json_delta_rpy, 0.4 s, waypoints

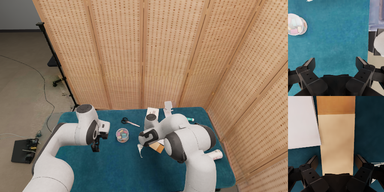R 501 -57 8, -1 0 -100, -84 55 1, 80. L 324 256 292, -2 -2 -100, -100 -4 2, 85. Camera -85 -6 1141, 70 0 -72, 3 -100 2

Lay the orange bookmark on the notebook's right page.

{"right": {"position": {"x": 0.7, "y": 1.2, "z": -3.3}, "rotation": {"roll": 0.4, "pitch": -0.2, "yaw": 0.5}, "grip": 0.83}}
